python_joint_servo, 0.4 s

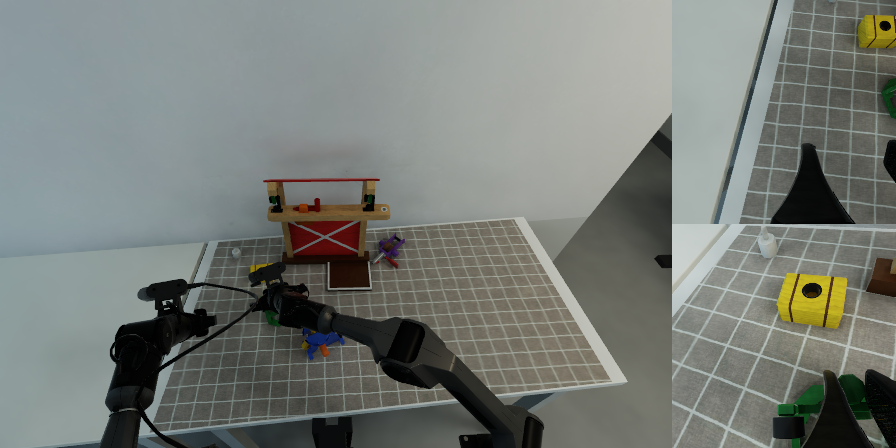R joints 62 143 -119 -44 39 68, 398 183 66, 66 25 -71, 36 -93 0, 18. L joints 9 58 -46 0 50 -5, 260 346 181, 52 7 -85, 14 -99 0, 51. Camera -101 43 889, 67 -4 -75, -6 -100 0
right.servo_j([1.075, 2.495, -2.080, -0.767, 0.680, 1.190])
right.gripper.move(0.018)
left.servo_j([0.159, 1.008, -0.808, 0.002, 0.881, -0.090])
left.gripper.move(0.051)

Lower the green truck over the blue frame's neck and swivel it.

right.servo_j([1.096, 2.393, -2.169, -0.532, 0.773, 0.890])
right.gripper.move(0.000)
